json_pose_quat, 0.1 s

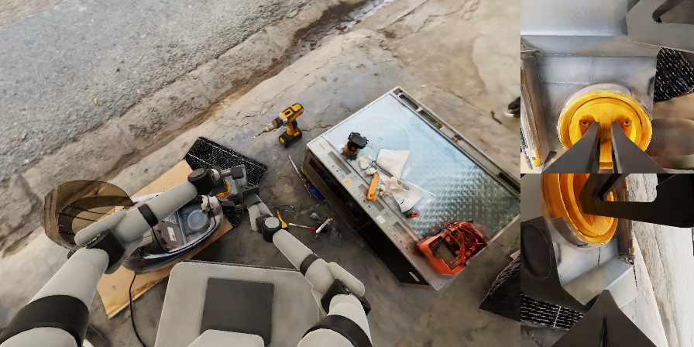R 483 45 124, 71 55 -45, 54 0 84, 0. L 477 125 120, 7 -6 -100, -93 -37 -4, 8. Camera 196 -109 956, 38 9 -92, 8 -99 -7
{"right": {"position": [0.483, 0.045, 0.124], "rotation": [0.150, 0.497, 0.690, 0.504], "gripper": 0.000}, "left": {"position": [0.477, 0.125, 0.120], "rotation": [0.006, 0.828, -0.559, 0.044], "gripper": 0.008}}

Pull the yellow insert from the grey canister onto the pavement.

{"right": {"position": [0.480, 0.044, 0.119], "rotation": [0.147, 0.500, 0.693, 0.498]}, "left": {"position": [0.477, 0.125, 0.125], "rotation": [0.006, 0.827, -0.560, 0.043], "gripper": 0.000}}
